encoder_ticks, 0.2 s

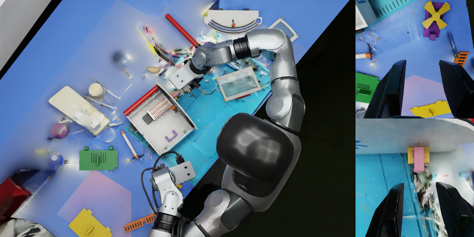R joints -67 -65 61 -7 44 38 39, 286 -114 69, 15 47 -87, 95 -32 0, 32. L joints -59 89 -57 -54 10 38 -80, 175 170 105, 4 4 -100, -82 57 -1, 35. Camera 130 154 1206, 10 -15 -98, -84 -55 0
1290,1304,2743,1965,2550,2486,2494,32,1379,3056,1401,1429,2159,2480,1136,35

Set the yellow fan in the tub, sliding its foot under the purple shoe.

1290,1304,2743,1965,2550,2486,2494,32,1395,3018,1328,1432,2252,2516,1121,35
